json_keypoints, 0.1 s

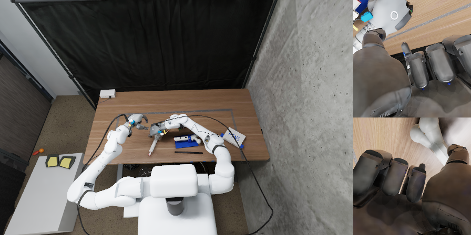R 487 149 62, 15 -6 -99, -36 -93 0, 51, tips -67 -133 234, -65 -197 235, -30 -144 134, -9 -147 131, 10 -154 122. L 466 187 295, 5 -33 -94, 99 16 -1, 36, tips -62 146 224, -63 194 226, -30 153 127, -9 155 123, 10 161 115. Camera -190 -2 1392, 54 -2 -84, -5 -100 -1
{"right": {"points": [469.3, 155.6, 180.7, 500.1, 182.1, 62.3, 474.2, 115.8, 62.1], "thumb": [-66.9, -132.7, 234.0], "index": [-65.1, -196.8, 234.8], "middle": [-29.8, -144.2, 134.0], "ring": [-9.2, -147.1, 130.7], "little": [9.9, -153.6, 122.5]}, "left": {"points": [460.2, 227.2, 408.0, 493.6, 191.8, 294.8, 438.4, 182.9, 295.1], "thumb": [-62.0, 145.6, 224.2], "index": [-62.6, 193.5, 226.0], "middle": [-29.9, 153.3, 127.3], "ring": [-9.0, 154.6, 123.4], "little": [10.3, 160.6, 115.2]}}

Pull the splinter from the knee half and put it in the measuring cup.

{"right": {"points": [472.0, 158.0, 164.8, 501.4, 183.3, 45.9, 476.3, 117.7, 46.5], "index": [-65.5, -197.7, 234.8]}, "left": {"points": [460.4, 227.5, 408.2, 493.6, 191.8, 295.1, 438.7, 182.9, 295.4]}}
